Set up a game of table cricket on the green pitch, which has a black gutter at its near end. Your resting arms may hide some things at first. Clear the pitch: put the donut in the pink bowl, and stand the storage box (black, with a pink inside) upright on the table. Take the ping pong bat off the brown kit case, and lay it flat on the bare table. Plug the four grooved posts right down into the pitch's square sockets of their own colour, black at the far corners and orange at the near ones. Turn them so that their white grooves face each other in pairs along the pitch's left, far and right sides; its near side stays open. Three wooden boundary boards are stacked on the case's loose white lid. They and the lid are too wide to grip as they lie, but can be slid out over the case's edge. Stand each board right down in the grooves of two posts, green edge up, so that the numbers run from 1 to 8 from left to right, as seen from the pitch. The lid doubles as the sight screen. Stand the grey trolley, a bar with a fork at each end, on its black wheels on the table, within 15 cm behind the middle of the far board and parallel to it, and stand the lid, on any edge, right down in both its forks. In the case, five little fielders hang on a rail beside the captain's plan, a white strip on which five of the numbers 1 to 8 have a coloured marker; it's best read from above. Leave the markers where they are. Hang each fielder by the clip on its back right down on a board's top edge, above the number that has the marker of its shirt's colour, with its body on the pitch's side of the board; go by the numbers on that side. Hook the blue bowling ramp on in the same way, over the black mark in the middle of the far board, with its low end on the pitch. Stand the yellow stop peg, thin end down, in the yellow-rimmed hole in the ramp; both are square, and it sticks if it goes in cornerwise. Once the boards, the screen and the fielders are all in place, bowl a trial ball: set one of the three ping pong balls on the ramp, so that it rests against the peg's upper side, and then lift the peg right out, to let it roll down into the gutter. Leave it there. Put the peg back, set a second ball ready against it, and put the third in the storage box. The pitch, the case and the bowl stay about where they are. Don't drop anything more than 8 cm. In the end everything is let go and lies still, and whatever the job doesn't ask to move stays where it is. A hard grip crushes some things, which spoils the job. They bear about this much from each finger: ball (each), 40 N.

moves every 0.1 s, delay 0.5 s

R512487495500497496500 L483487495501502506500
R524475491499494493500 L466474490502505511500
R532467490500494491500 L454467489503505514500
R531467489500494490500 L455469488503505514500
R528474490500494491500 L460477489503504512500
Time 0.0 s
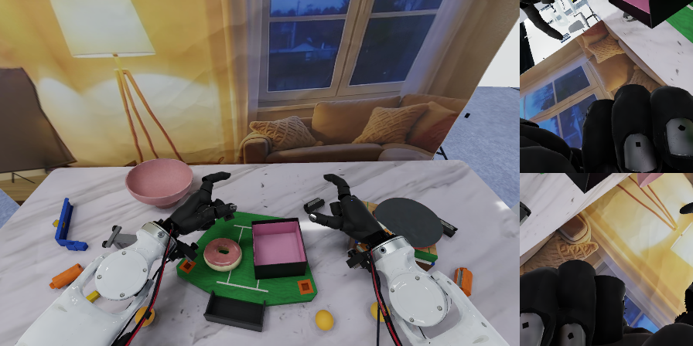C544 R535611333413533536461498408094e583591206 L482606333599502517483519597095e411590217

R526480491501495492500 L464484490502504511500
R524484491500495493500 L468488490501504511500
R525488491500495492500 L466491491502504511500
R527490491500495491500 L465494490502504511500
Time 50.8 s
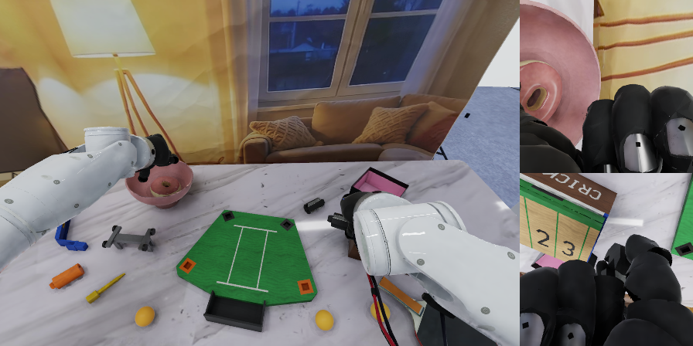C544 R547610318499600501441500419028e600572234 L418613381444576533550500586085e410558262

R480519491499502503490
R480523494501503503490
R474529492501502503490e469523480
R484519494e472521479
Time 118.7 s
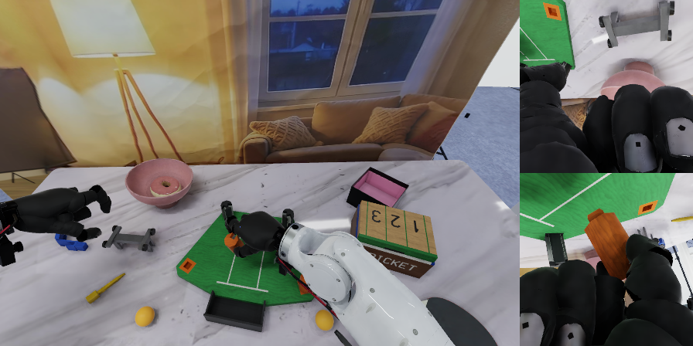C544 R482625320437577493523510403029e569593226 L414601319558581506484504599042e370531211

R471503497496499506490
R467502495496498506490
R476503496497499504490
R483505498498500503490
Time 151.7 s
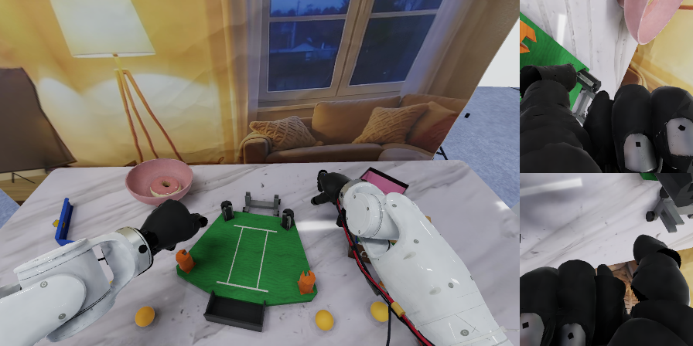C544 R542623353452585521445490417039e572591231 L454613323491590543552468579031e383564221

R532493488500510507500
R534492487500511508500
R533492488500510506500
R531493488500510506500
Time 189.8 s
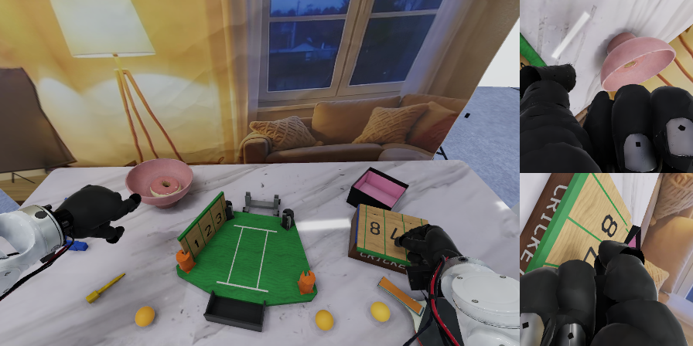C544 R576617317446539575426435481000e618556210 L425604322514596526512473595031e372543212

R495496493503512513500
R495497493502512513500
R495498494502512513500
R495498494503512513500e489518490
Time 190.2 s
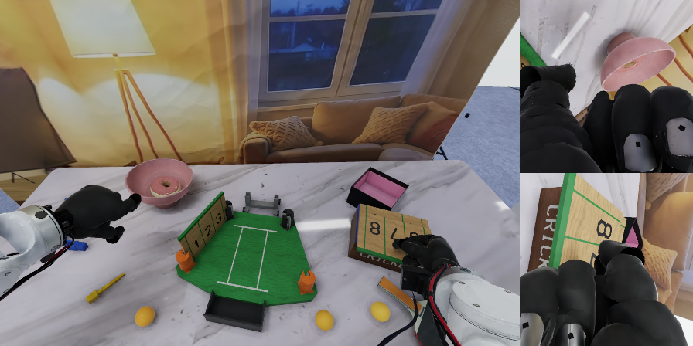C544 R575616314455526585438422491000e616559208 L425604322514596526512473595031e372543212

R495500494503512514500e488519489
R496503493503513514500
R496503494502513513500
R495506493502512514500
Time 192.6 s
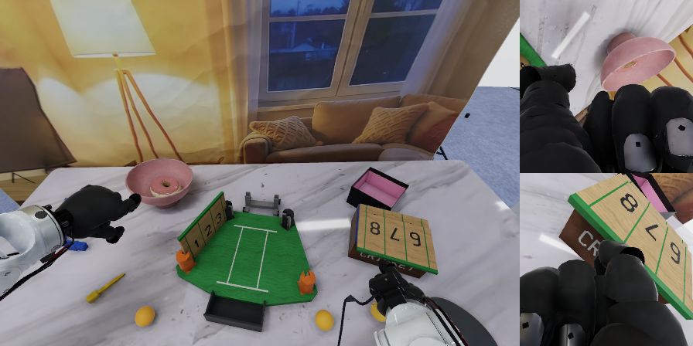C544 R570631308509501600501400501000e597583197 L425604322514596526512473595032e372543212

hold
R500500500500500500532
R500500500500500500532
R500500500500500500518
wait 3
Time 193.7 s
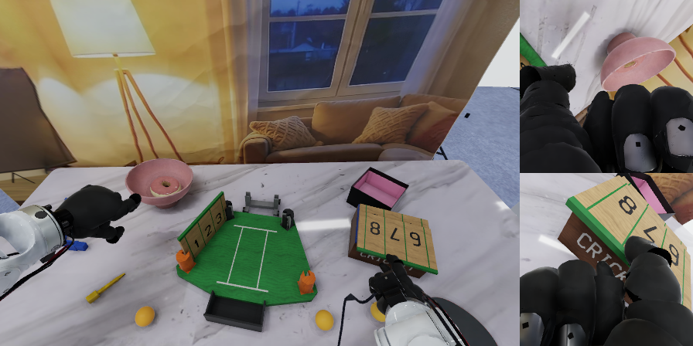C544 R570630308509501600501400501029e596583198 L425604322514596526512473595032e372543212

R502501507
R501501506
R501501507
R501501507501500500500
R501500504
hold
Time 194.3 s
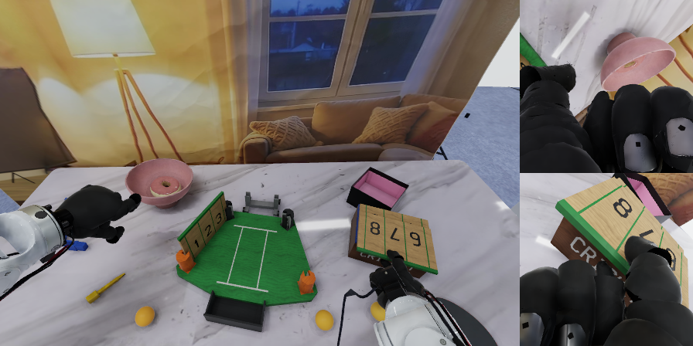C544 R572630311509500600500400500029e596583199 L425604322514596526512473595032e372543212

hold
hold
R500500500500500500469
R500500500500500500469
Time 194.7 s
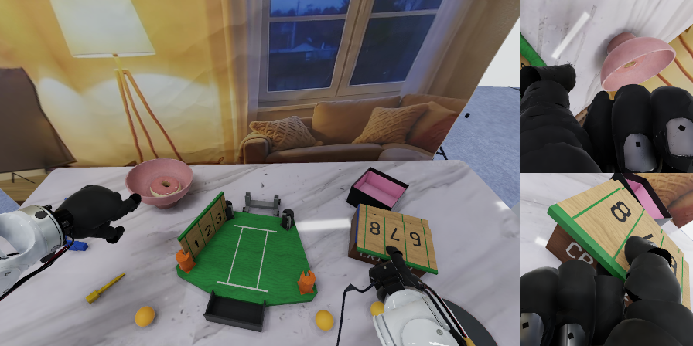C544 R572630313509499600500400499029e595584201 L425604322514596526512473595032e372543212

hold
hold
hold
hold
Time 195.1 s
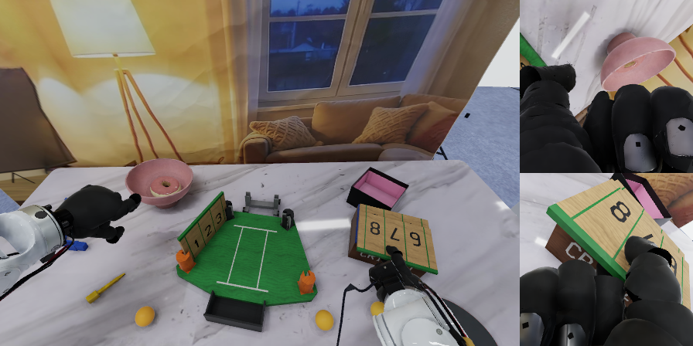C544 R572630313509499600500400499004e595584201 L425604322514596526512473595032e372543212

hold
hold
hold
hold
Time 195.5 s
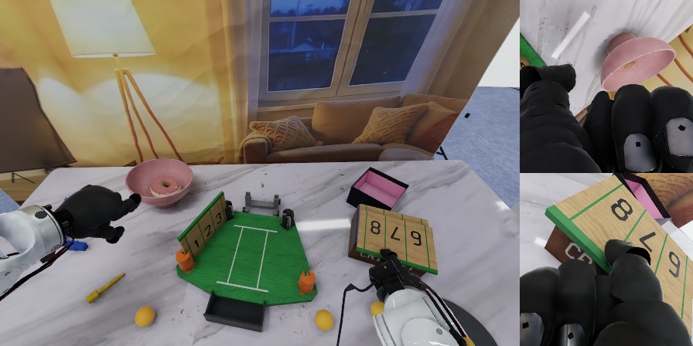C544 R572630313509499600500400499004e596583201 L425604322514596526512473595032e372543212

R498480498501499497500
R497459497503499494500
R497455505508497490500
R499463512510496486500
R500470513509496484500
R499470514509496484500e496504505
R499470514509496484500e494505503
R500471513509497485500
R501470514510497484500
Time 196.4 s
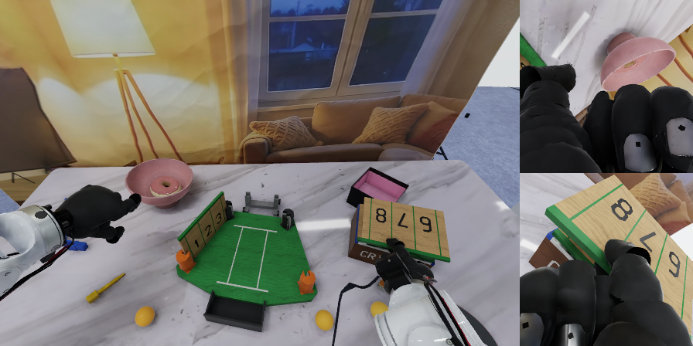C544 R572617314507491599488401492004e598582202 L425604322514596526512473595032e372543212

R501470514510496484500
R500471514509496484500e498502503
R499471513509496483500e496503502
R496476510509496485500
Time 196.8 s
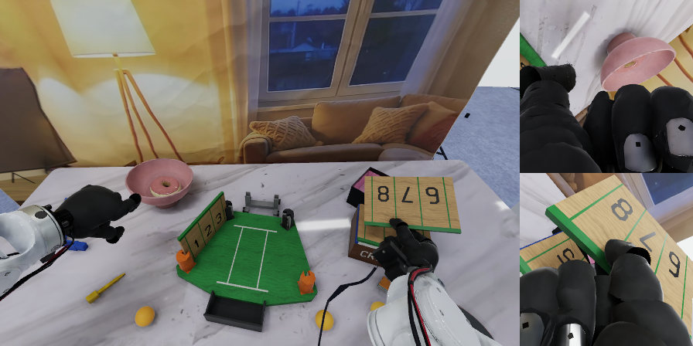C544 R572602320496476597463410476004e597583205 L425604322514596526512473595032e372543212

R493478508509495484500
R487481506509494484500
R484483505509493484500
R482484504508492484500
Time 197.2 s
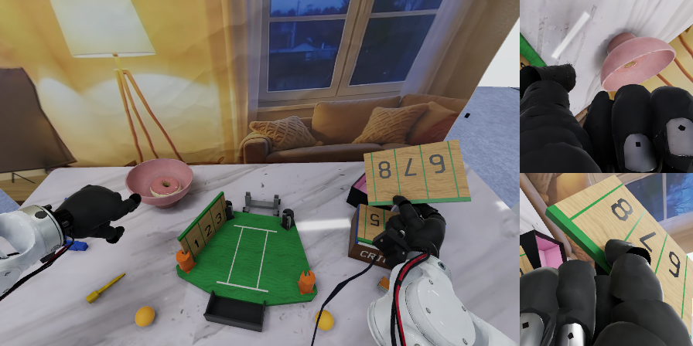C544 R572590326482465592444426461004e598582207 L425604322514596526512473595032e372543212

R483484503508493484500e501499503
R482484503508493484500e501499504
R484485504508494485500
R483486503508493484500
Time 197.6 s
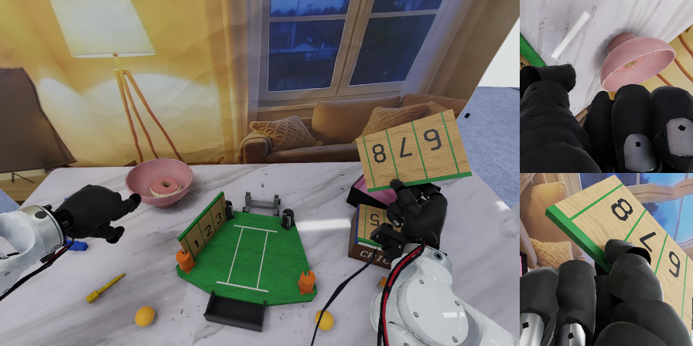C544 R567581329466459585433447448004e599581209 L425604322514596526512473595032e372543212

R481488501508492484500
R480492499508492484500
R479495497508492484500
R479498496507491485500
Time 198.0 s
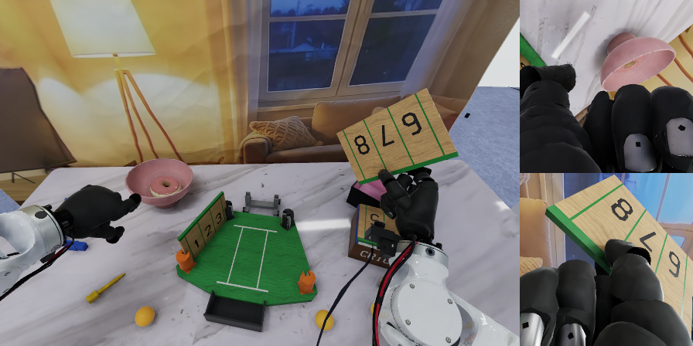C544 R560575330450460577430468437004e600580211 L425604322514596526512473595032e372543212

R478500495507491485500
R478500495507491484500
R478500496507491485500
R488498498504495491500
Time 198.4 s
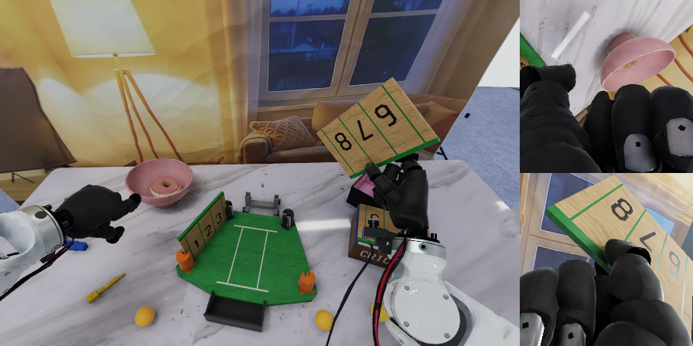C544 R551571329430467564434496425004e602578214 L425604322514596526512473595032e372543212

R490500498504496492500
R487500496505495490500
R488501497504495491500
R493500498503497495500
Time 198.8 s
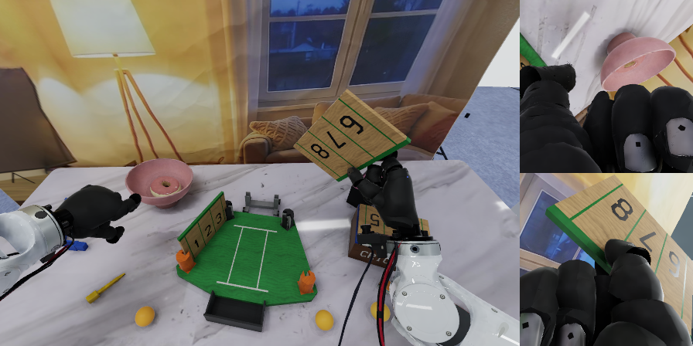C544 R541571327416479550446518418004e603576216 L425604322514596526512473595032e372543212

R495501498502497496500
R494502497502496495500
R494502497503497495500
R494502498503497495500
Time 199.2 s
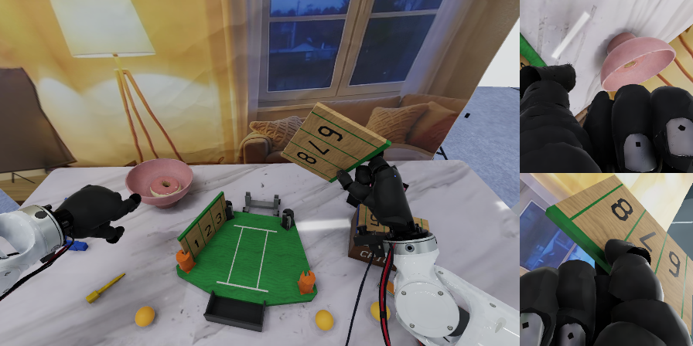C544 R536571326411487544454529416004e604575218 L425604322514596526512473595032e372543212

R494502498502497496500
R494501498502497496500
R496501498502498497500
hold
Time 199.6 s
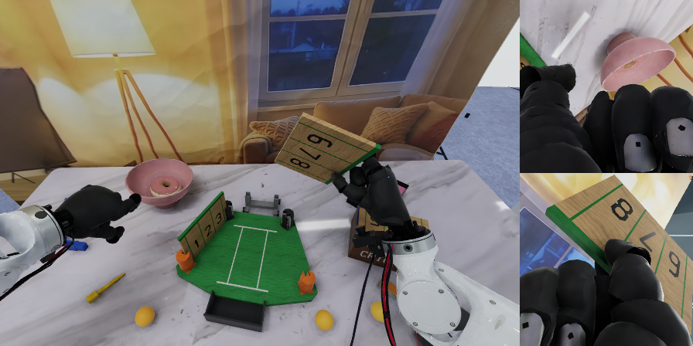C544 R534572325409491540460534415004e605574219 L425604322514596526512473595032e372543212

hold
hold
hold
R493504496503496494500
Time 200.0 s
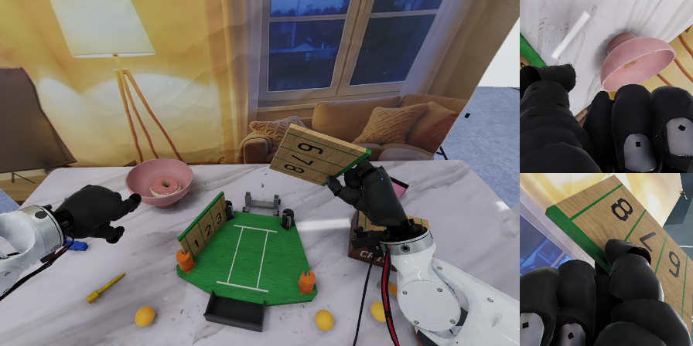C544 R531573324407496536466539415004e605574220 L425604322514596526512473595032e372543212

R485509492506491487500
R483511491507490485500
R483510492507491485500
R484511492507491485500
R486511493507490485500
R488512494508490485500
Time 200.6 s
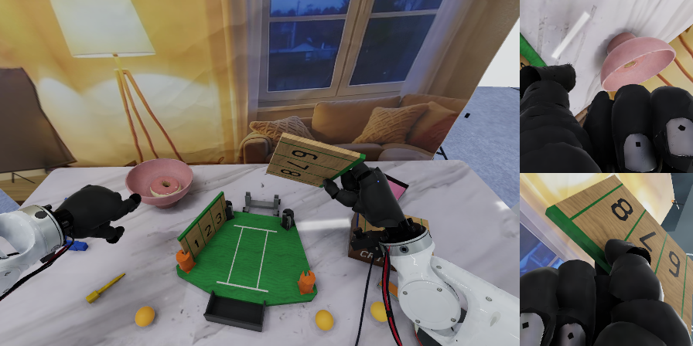C544 R528575322404503529476546414004e605573221 L425604322514596526512473595032e372543212

R490512494508490486500
R490513494508490487500
R489513494508490486500
R490511495508491487500
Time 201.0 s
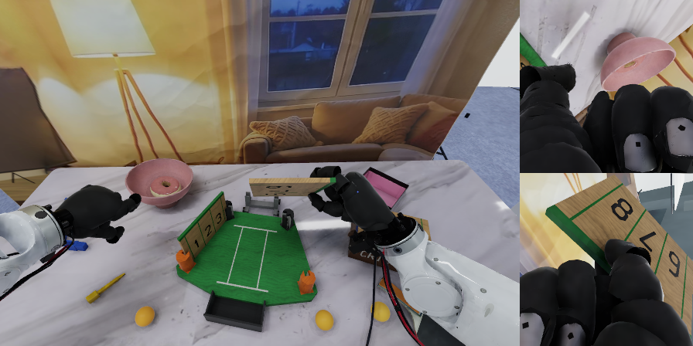C544 R520579317404523516500557418004e605571225 L425604322514596526512473595032e372543212

R491511496508490487500
R492510497508490487500
R494509499509490487500
R495508500509490487500e498487520
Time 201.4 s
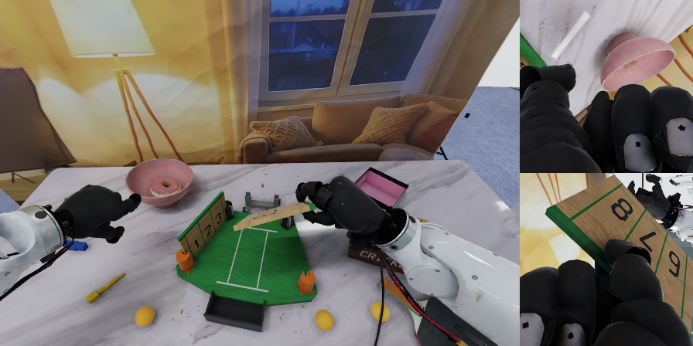C544 R516586314409542505525564428004e605569230 L425604322514596526512473595032e372543212

R496507502509490487500e498485522
R497507502510489487500
R497507503510490487500
R497505504509490487500
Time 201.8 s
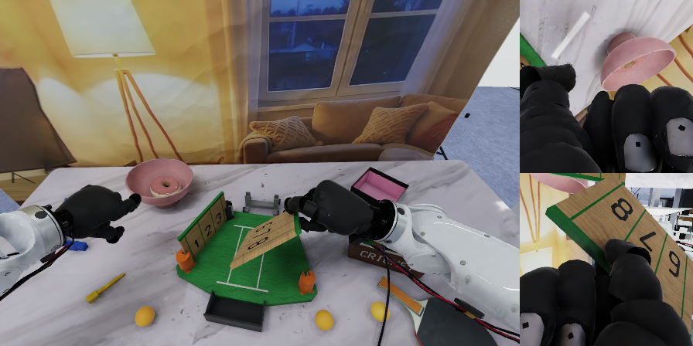C544 R513591312420560498549564441004e603567235 L425604322514596526512473595032e372543212

R499503506509490488500e496480522
R501501509510490488500e495476524
R503503510511490486500
R502500511511490487500
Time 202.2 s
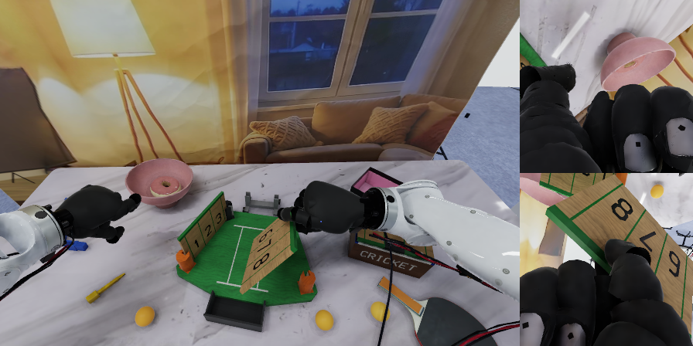C544 R512596312434575496569559459004e602562243 L425604322514596526512473595032e372543212

R502500511510490487500
R504499513510491487500e492473520
R505499515511492487500e492470520
R509500517511492485500
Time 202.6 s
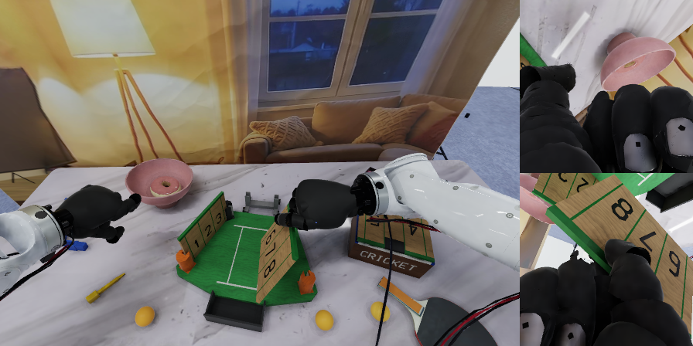C544 R513598314450587499585548478004e600555251 L425604322514596526512473595032e372543212

R509498518511492485500
R509497519511492486500
R508497518510493487500
R504498512506496492500e491479509
